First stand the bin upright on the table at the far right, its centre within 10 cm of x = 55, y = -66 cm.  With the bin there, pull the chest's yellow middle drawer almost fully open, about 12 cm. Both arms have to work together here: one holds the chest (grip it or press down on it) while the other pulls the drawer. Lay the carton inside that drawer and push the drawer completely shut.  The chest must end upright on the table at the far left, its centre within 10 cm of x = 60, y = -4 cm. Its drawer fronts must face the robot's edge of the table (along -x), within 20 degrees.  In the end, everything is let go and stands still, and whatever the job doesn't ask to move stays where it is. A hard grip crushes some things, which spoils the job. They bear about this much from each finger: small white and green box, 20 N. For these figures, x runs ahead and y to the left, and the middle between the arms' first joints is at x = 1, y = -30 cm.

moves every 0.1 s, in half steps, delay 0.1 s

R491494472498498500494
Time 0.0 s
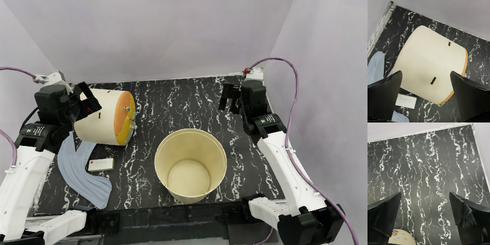C558 R546651368502547588599509493090 L408643359476545586592483535091

R483486443494496502494
R478478417492494502500
R485474427
R489472425494496502483
R491474426490496500483
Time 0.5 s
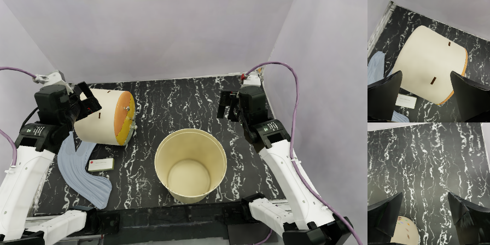C558 R542650358497551586600509499083 L408643359476545586592483535091

R486474413486492499488
R491474430490496500500
R496474424488496499488
R496476420486496499488
R490476407482494497492
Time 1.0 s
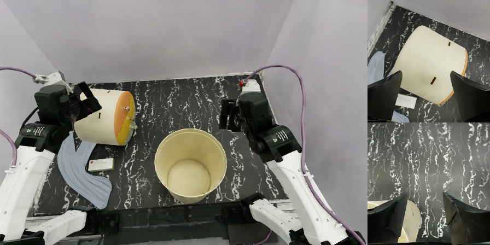C558 R538647345490558581599509506061 L408643359476545586592483535091

R497478426486496497500
R502478424486500497500
R506482422484502495500
R500480416484500495500
R503480428486502495500
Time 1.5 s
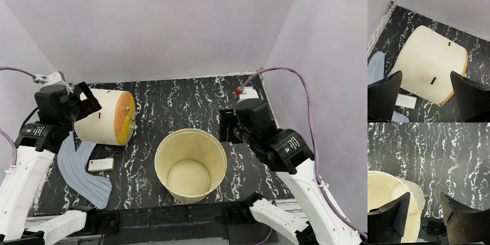C558 R533643331483565574599509514057 L408643359476545586592483535091

R511492440488506493500
R514500451490510492500
R512502457492508492500
R512498465494508494500
R517494477498510496500
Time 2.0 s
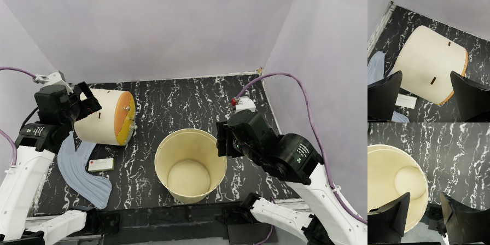C558 R530642320481571568598509519057 L408643359476545586592483535091

R515494483500510496500
R513494485500510496500
R511492484500508496500
R511490486502508496500
R512492491502508496500
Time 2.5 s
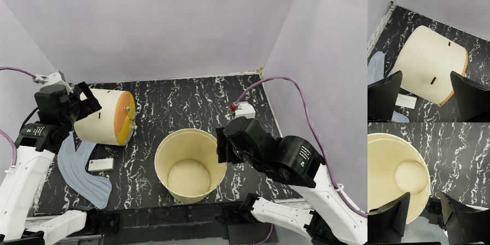C558 R530643314481574565598508519057 L408643359476545586592483535091

R514492497504510496500
R516492503504510496500
R516490507504510496500
R514490507506508498500
R514490507506508498500
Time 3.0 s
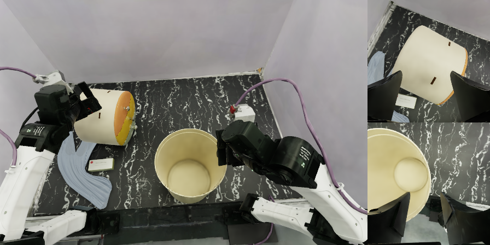C558 R530643312482575564598508518057 L408643359476545586592483535091

R512492507506506498500
R508494504504504498500
R504496502
hold
hold
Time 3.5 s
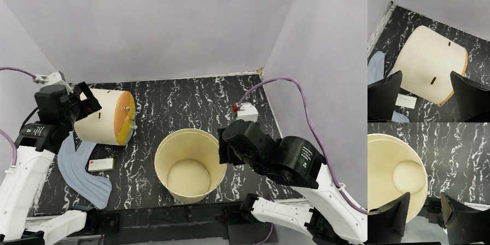C558 R532642313485573567599506515057 L408643359476545586592483535091

hold
hold
R494530506494500500487
R491558514488500497487
R489564516488498497491
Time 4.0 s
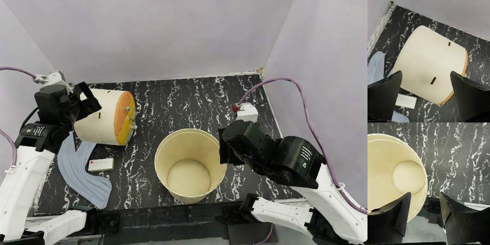C558 R532642313485573567599506515054 L408643359476545586592483535091

R483568517490496502500
R477560517496492506500
R477556517500492508500
R479546515500492508500
R479526513502492508500
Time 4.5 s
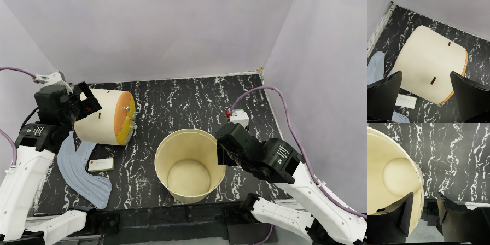C558 R532655316491578562599502512045 L408643359476545586592483535091

R482514509502492508500
R484506505500492506500
R488508503500494504500
R490508502498494504460
R490508502498494504460
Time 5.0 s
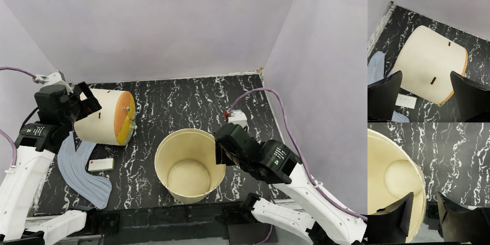C558 R531657317489576563599504513045 L408643359476545586592483535091

R492508500498494502468
R496508498498496500495
R498508496
R498508496
R500508496
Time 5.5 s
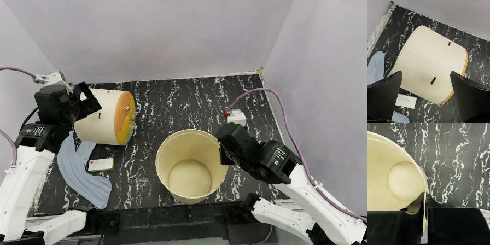C558 R530657318486576564599506514004 L408643359476545586592483535091

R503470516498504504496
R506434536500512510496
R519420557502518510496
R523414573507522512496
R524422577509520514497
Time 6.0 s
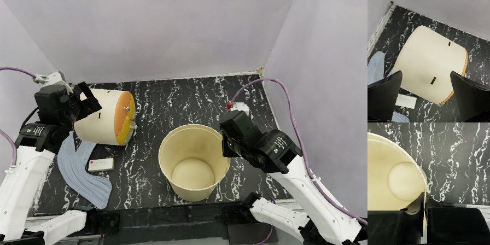C558 R532653323491579561600506507002 L408643359476545586592483535091

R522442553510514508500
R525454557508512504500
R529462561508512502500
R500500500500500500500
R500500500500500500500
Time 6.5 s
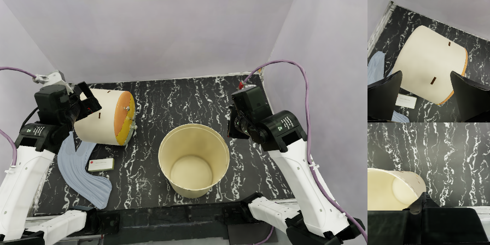C558 R538647335496578562599509495000 L408643359476545586592483535091

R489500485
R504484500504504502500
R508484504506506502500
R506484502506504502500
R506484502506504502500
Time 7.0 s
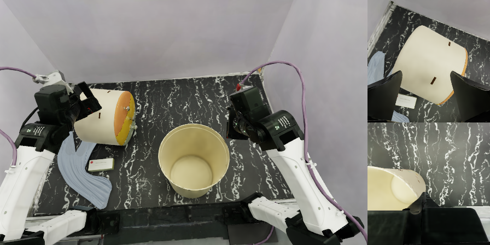C558 R537649333494580560600509498000 L408643359476545586592483535091

R510468492508504502514
R515452481508502502514
R513450479510500502533
R511460478510498500522
R502478468506496498535
R492486458502492496521
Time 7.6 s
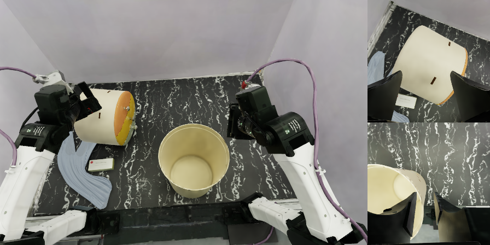C558 R538644332493577563599511499033 L408643359476545586592483535091

R488488451502492496515
R494486452
R506486458504504496500
R510486466504508496500
R511486474504508496500
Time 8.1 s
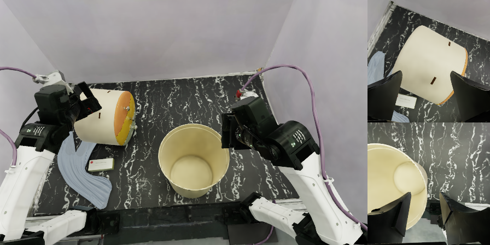C558 R535643323488578562599509508054 L408643359476545586592483535091

R511486480504510498500
R511486482504508498500
R511486482504508498500
R509484482504508498500
R511486486506508498500
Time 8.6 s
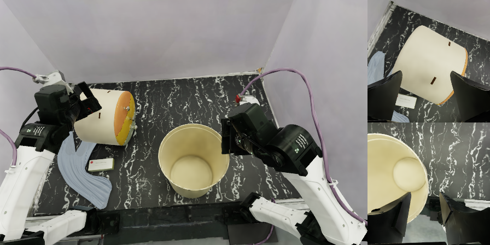C558 R534643318489578561599508509054 L408643359476545586592483535091

R512486493506508498500
R514488499506510498500
R512488501506510498500
R512488503506508498500
R510488502506508500500
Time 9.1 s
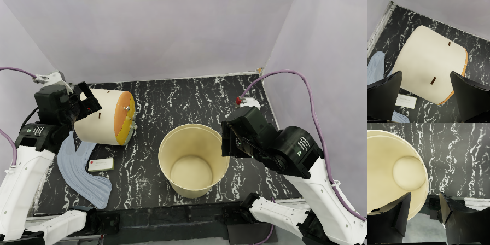C558 R534642317489578561599507508054 L408643359476545586592483535091

R510490502504506500500
R506494502
R504496500
hold
hold
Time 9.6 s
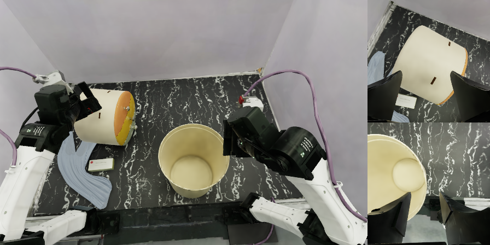C558 R535641317491577563600507505054 L408643359476545586592483535091

hold
hold
R492530506498498498490
R486552509496496498490
R481570513494496498493
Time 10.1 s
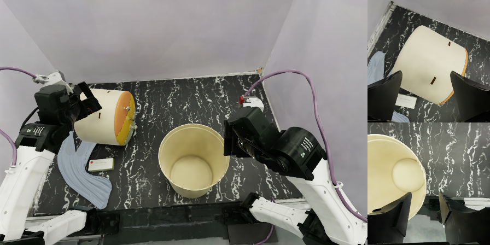C558 R536642317492577563600506505048 L408643359476545586592483535091

R481552515
R479540519500494502500
R479534517502494504500
R483538515502494504500
R485536513502494504500
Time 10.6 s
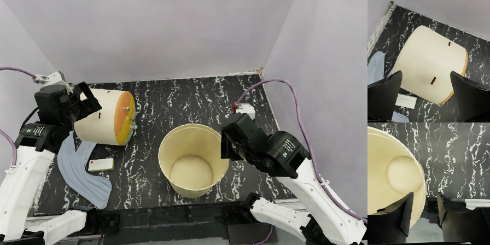C558 R535651318494579561600504505044 L408643359476545586592483535091

R485528513502494504500
R485526513500494504500
R485526511500494504500
R488528509498494502500
R488528507498494502500
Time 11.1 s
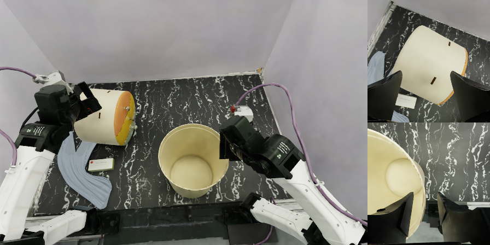C558 R534655320494578562600505504044 L408643359476545586592483535091

R488522507498494502500
R488518505498494502500
R488514503498492504500
R488512503498492502500
R490512502498492502500
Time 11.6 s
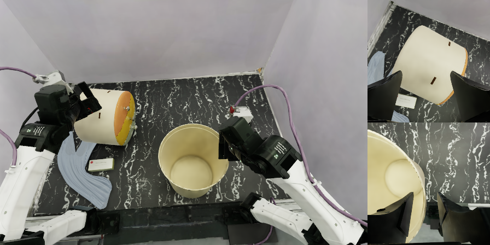C558 R534657320494578562600505504044 L408643359476545586592483535091

R490512502498494502460
R490512502498494502460
R494506502498496502468
hold
R500504498
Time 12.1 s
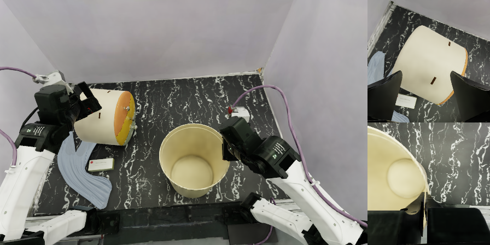C558 R533658321491578562600506507004 L408643359476545586592483535091

R500504498
R500504498
R500504498
R500504498
R500504498
R500504498
R500504498
R500504498
R500504498
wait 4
R500476508502504504497
R499448520504506508497
R518424549506516508497
R534404580508524510497
R542404594513524513497
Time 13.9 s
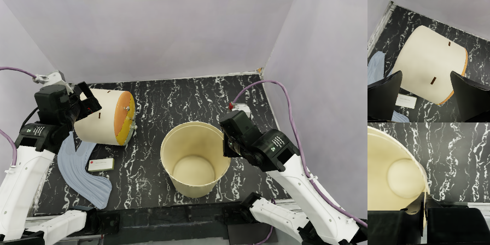C558 R535656324495581558600504502004 L408643359476545586592483535091

R540410594519518513497
R532422584520512511497
R515434563520504509497
R517436567520506509497
R525436573522508509497
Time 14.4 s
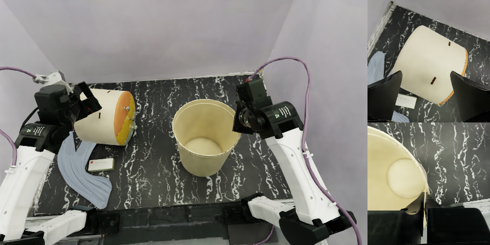C558 R545650338505582557599504485004 L408643359476545586592483535091

R538432588526514509497
R528436575526510507497
R528438577528510505497
R530434584530510505497
R542432596532514506497
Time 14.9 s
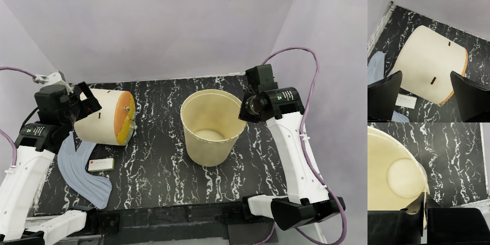C558 R552648348510583555597504476004 L408643359476545586592483535091

R534434584532512504497
R534438586532510504497
R538438586532510502497
R552436597532514502497
R542438586532512502497
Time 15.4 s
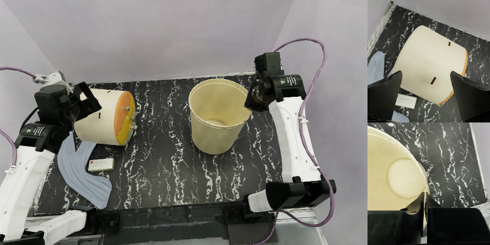C558 R560648359515582555594505467004 L408643359476545586592483535091

R540442586532510502497
R542442586532510502497
R554442595532512500497
R544442584532510500497
R544448586530508499497
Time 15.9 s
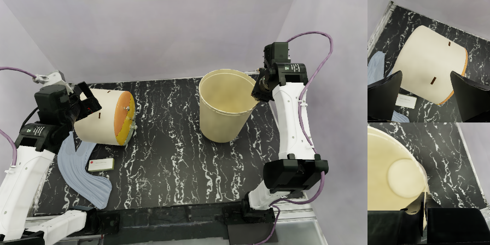C558 R568649369520582554591505459004 L408643359476545586592483535091

R546450584530508499497
R556452595530510497497
R546452578528510497497
R544460578526508497497
R542462576526508497497
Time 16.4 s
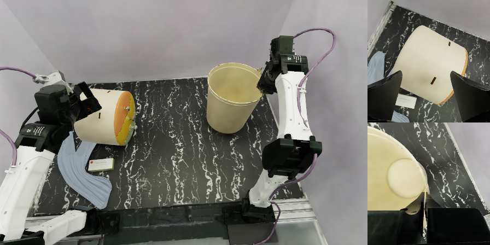C558 R577653381524582552588505452004 L408643359476545586592483535091

R548462578528510497497
R547462572526510497497
R537466558524508497497
R526472545522506495497
R520478533518504495497
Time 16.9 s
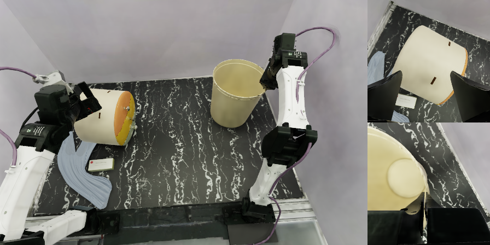C558 R584657390526582551586505449004 L408643359476545586592483535091

R521484529516504495497
R521488525512504497497
R523492521510506496497
R521496517508506496497
R523502519506506496497
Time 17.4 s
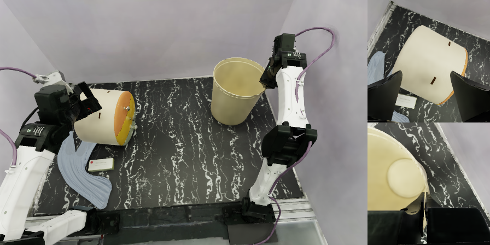C558 R584658392526580554586506449004 L408643359476545586592483535091

R523506517504506496497
R521504513502506496497
R522504511502506496497
R520504511502506496497
R520504509502506496497
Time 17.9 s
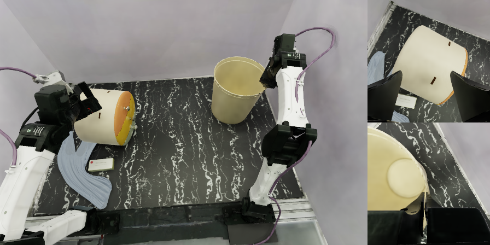C558 R585658394526580555585507449004 L408643359476545586592483535091

R520504509502506496497
R520504509502506496497
R518504507502506496497
R516502505
R514502503
R512502501
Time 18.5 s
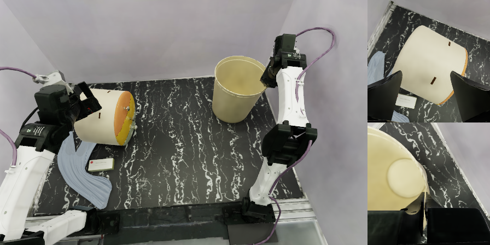C558 R586658395527579555585507448004 L408643359476545586592483535091

R508502500
R506502498
R502502496
R500502496
R500502496
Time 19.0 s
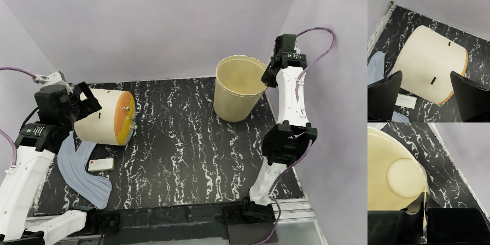C558 R587658395529578555584507447004 L408643359476545586592483535091

R500500496498500500540
R500502496498500500540
R498500496498498500540
R490490496500496502514
R486478499504494502510
R488478499504496502500
